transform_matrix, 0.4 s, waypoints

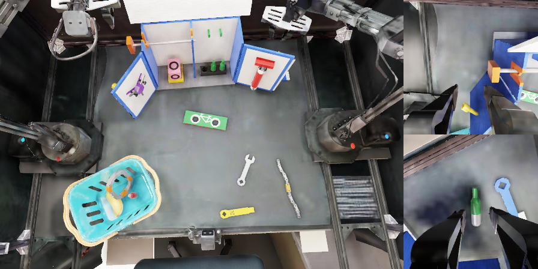R 353 -280 114, 18 -5 -98, -39 -92 -2, 25. L 275 264 293, 0 -1 -100, 4 -100 1, 32. Camera -182 14 814, 25 -1 -97, -5 -100 -1
right matrix: 0.904 -0.386 0.183 0.353 -0.383 -0.922 -0.053 -0.280 0.190 -0.022 -0.982 0.114; gripper: 0.025
left matrix: 0.999 0.042 0.001 0.275 0.042 -0.999 -0.006 0.264 0.001 0.006 -1.000 0.293; gripper: 0.032

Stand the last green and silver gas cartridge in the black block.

right matrix: 0.920 -0.377 0.109 0.350 -0.374 -0.926 -0.042 -0.280 0.117 -0.002 -0.993 0.013; gripper: 0.026
left matrix: 0.999 0.042 0.000 0.275 0.042 -0.999 -0.007 0.265 0.000 0.007 -1.000 0.293; gripper: 0.033
